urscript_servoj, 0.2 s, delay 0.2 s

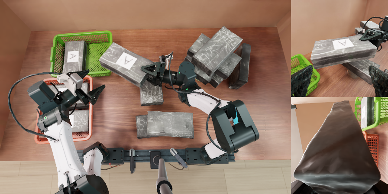R joints 24 99 46 51 -53 91, 345 47 245, 24 97 -2, -4 -1 -100, 48. L joints 30 59 47 -26 71 36, 283 237 307, 70 -69 -18, -70 -72 2, 88. Camera 15 26 913, 31 2 -95, 0 -100 -2
servoj([0.4246, 1.7215, 0.8106, 0.8859, -0.9198, 1.5828]) # right
rq_move(116) # right
servoj([0.5186, 1.0237, 0.8190, -0.4614, 1.2476, 0.6310]) # left
rq_move(0) # left

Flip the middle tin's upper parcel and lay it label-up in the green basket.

servoj([0.4312, 1.7063, 0.8121, 0.8924, -0.9046, 1.5783]) # right
rq_move(241) # right
servoj([0.5115, 1.0274, 0.8256, -0.4651, 1.2487, 0.6380]) # left
